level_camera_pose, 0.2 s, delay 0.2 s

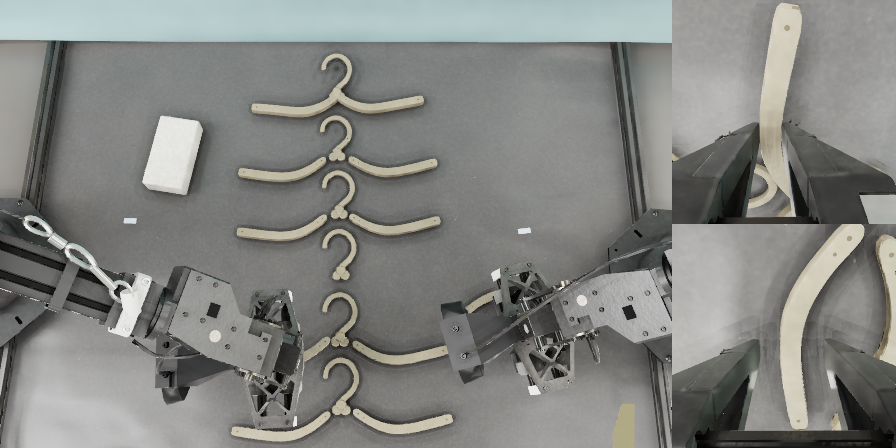R 231 799 84, -2 100 -1, -24 0 97, 33. L -71 775 46, 0 100 0, -6 0 100, 10. Camera 818, 0 96 28, 100 0 0
R558700271498600499476500597033 L482694262500600500494500600010

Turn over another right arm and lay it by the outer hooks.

R558701271501600500476500597034 L482698261498600500497500600000
